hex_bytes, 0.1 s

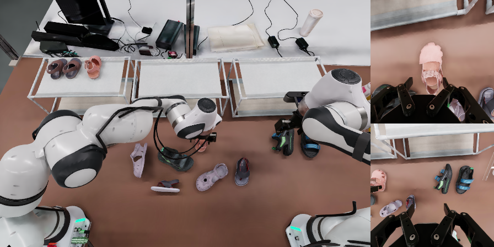R 430 772 348, 0 100 -1, 100 0 0, 85. L 71 964 387, -1 100 0, 99 1 -13, 85. Camera 1012, 0 89 46, 100 0 0

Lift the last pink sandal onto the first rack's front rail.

8008008008008008000108017FF831800800800007
